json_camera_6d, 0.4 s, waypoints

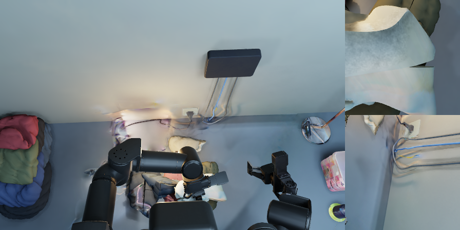R 350 170 1136, -21 -46 86, 96 -24 11, 107. L 102 330 1255, 5 36 93, 26 90 -36, 99. Camera 1328, 0 -41 -91
{"right": {"position": [0.350, 0.170, 1.136], "rotation": [-0.162, -0.856, -0.491, 0.965, -0.242, 0.105], "gripper": 0.107}, "left": {"position": [0.102, 0.330, 1.255], "rotation": [0.964, -0.260, 0.046, 0.259, 0.896, -0.360], "gripper": 0.099}}

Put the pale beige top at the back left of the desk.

{"right": {"position": [0.350, 0.170, 1.136], "rotation": [-0.162, -0.856, -0.491, 0.965, -0.242, 0.105], "gripper": 0.107}, "left": {"position": [0.103, 0.322, 1.239], "rotation": [0.966, -0.257, 0.043, 0.255, 0.897, -0.360], "gripper": 0.060}}
